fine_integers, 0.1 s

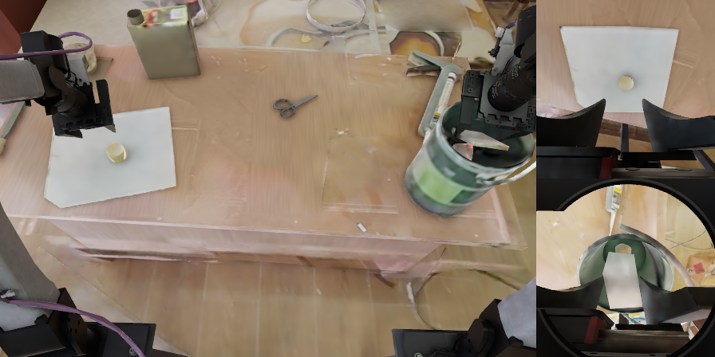R 396 -394 213, 34 -11 -93, -22 -97 4, 72. L 454 418 131, 47 11 -88, 24 -97 0, 72. Camera -28 3 759, 49 2 -87, 2 -100 -1
39585,-39351,21256,29962,-3229,5447,7205,45447,41823,13143,-29654,-3548,-7592,7206

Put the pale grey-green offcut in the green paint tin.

39275,-39663,21179,29917,-3396,6213,4788,45474,41824,13146,-29652,-3537,-7603,7250
